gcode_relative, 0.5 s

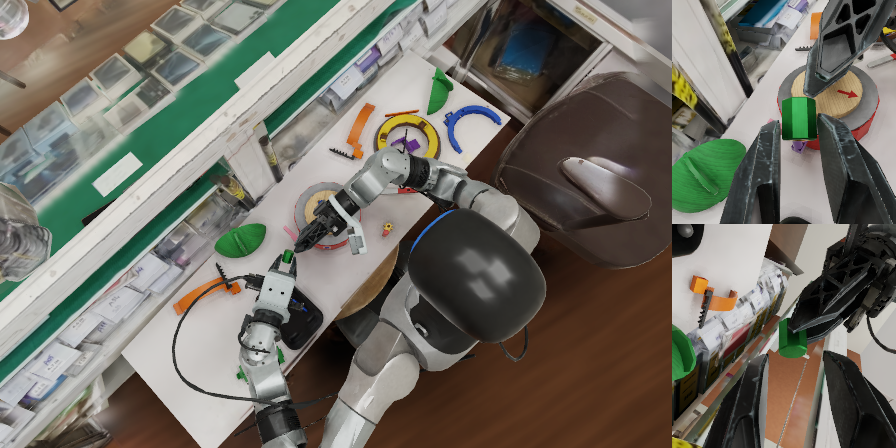R 232 111 184, 4 96 -28, -34 28 90, 29. L 228 147 175, 54 -76 -37, -84 -52 -15, 18. Camera 82 155 919, 18 -16 -97, -67 -74 0

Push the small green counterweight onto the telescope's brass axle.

T1 G91 G1 X0.3 Y8.4 Z-2.8 A0.0 B0.0 C0.0 S29.7
T2 G91 G1 X0.0 Y0.0 Z0.0 A0.0 B0.0 C0.0 S0.0
